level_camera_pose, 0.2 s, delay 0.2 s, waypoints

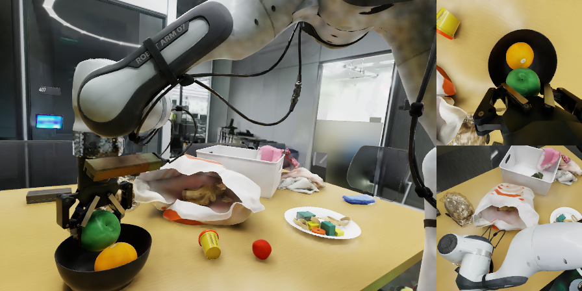R -230 266 455, 0 100 0, -58 0 -81, 76. Camera 338, 1 13 99, 100 -7 0
R443566364500600500442500419076

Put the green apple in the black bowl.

R443571364500600500443500418036
